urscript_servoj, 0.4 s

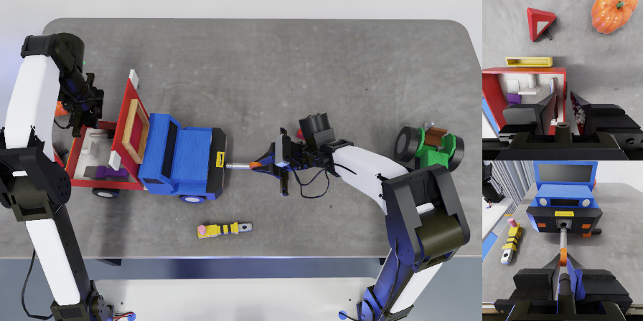R joints 19 107 59 -10 -50 -54, 336 -52 58, 5 82 -56, 100 -6 0, 10. L joints 4 130 126 -85 0 -82, 441 337 110, -1 0 -100, 100 -5 -1, 28. Camera 9 -5 835, 41 -1 -91, -1 -100 1
servoj([0.3311, 1.8705, 1.0244, -0.1676, -0.8729, -0.9390]) # right
rq_move(227) # right
servoj([0.0772, 2.2605, 2.1998, -1.4782, 0.0086, -1.4374]) # left
rq_move(174) # left

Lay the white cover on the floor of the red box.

rq_move(255) # right
servoj([0.0768, 2.2518, 2.1536, -1.4307, 0.0143, -1.4356]) # left
rq_move(175) # left
